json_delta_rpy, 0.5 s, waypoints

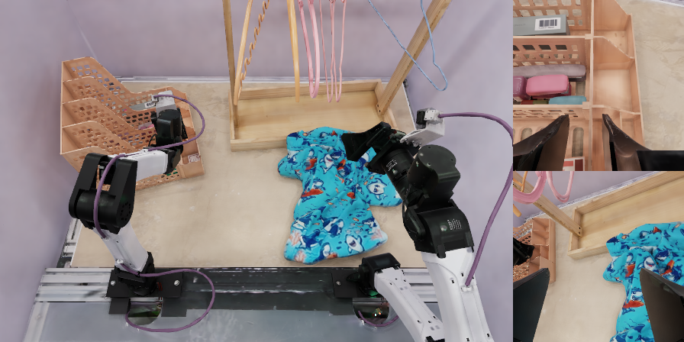R 245 -233 355, 96 21 -19, 9 -87 -49, 87. L 471 277 101, 88 27 -38, 29 -96 -1, 31. Camera -159 6 953, 48 0 -88, 0 -100 0

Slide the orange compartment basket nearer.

{"right": {"position": {"x": 0.0, "y": 0.0, "z": 0.1}}, "left": {"position": {"x": -4.5, "y": -2.4, "z": -16.2}, "rotation": {"roll": 0.2, "pitch": -0.4, "yaw": -0.2}, "grip": 0.00}}
